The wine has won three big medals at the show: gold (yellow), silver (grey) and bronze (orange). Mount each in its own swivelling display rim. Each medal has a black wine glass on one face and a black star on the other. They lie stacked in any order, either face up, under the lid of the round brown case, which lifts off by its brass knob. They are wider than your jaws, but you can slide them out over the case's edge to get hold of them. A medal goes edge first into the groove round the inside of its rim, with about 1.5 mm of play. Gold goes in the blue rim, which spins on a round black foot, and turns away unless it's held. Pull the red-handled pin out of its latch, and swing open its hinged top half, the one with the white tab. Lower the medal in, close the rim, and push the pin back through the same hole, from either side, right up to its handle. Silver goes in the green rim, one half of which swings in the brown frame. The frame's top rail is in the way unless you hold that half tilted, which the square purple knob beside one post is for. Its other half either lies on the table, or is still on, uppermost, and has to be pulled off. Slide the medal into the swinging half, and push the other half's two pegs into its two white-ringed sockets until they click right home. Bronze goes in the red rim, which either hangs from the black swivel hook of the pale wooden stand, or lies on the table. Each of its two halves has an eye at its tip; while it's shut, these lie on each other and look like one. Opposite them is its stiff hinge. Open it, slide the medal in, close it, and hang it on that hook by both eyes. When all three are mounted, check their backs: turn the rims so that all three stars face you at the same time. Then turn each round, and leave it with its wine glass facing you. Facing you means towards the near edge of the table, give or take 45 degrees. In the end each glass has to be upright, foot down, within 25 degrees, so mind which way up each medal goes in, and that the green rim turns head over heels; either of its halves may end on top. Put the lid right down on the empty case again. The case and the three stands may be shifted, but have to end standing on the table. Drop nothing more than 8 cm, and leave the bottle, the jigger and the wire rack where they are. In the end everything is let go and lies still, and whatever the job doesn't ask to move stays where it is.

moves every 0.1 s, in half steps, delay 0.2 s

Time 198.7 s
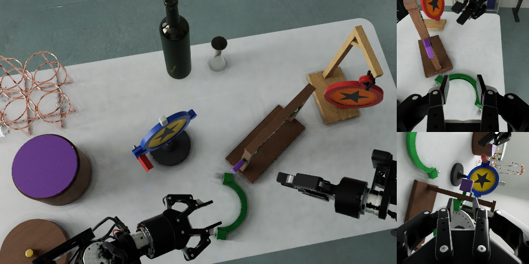C572 R550714294415542532457410506035e637647238 L515721275579548537460496591045e414669220

L549550485480484525500
L551550485484486526500
L540528488490494513500e549514540
L532526491493496509500e536498542
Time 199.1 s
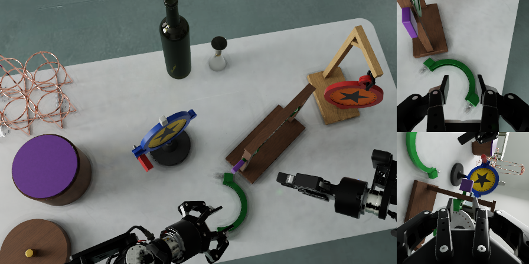C572 R550714294415542532457410506035e637647238 L521732273563568538447501585045e424676225

L516534502498496516500
L521534495496498516500
L519528493494498511500
L515518494495498505500e524488532
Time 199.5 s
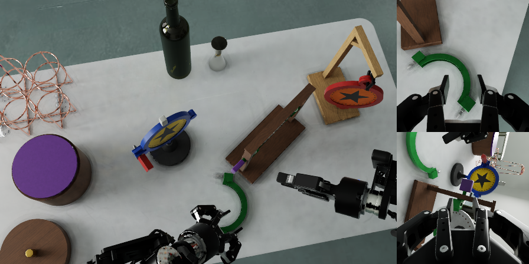C572 R550714294415542532457410506035e637647238 L526739272554576537443500582045e432679231

L509516495e511476534
L501512506
L500514502
L502516498
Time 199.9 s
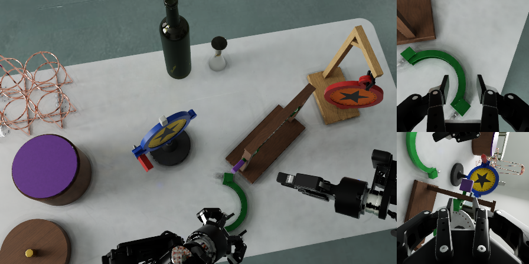C572 R550714294415542532457410506035e637647238 L528743271550579536442500582045e437678235

L502516498e507486519
L501516496e507484521
L499508504
L500504502
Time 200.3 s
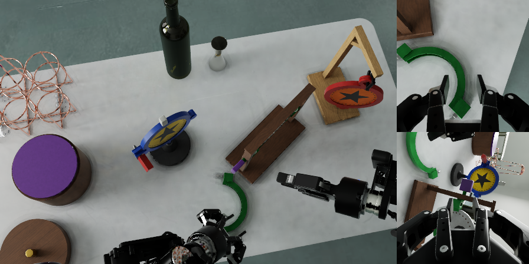C572 R550714294415542532457410506035e637647238 L528746271551579535442501582045e437677237

hold
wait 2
L502510498500502502500
L503516496
L502516498500504500500
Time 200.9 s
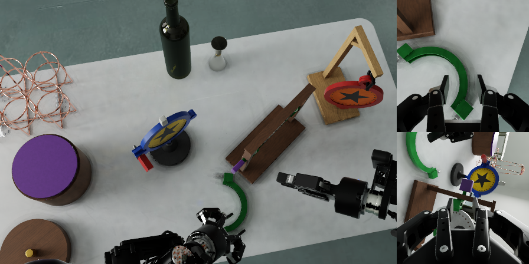C572 R550714294415542532457410506035e637647238 L528747271550579536442500582045e438676238

L501510496
L498510500
L498512500e507494509
L498516498500502502500e507494509
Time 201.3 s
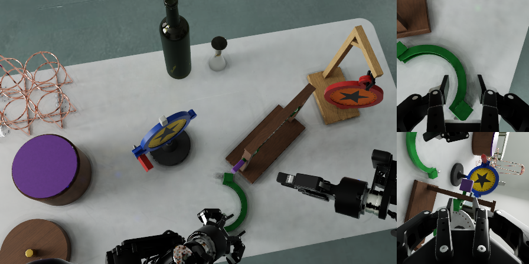C572 R550714294415542532457410506035e637647238 L528750271551579535444500583045e439676238

L500512502
L502506500
hold
hold
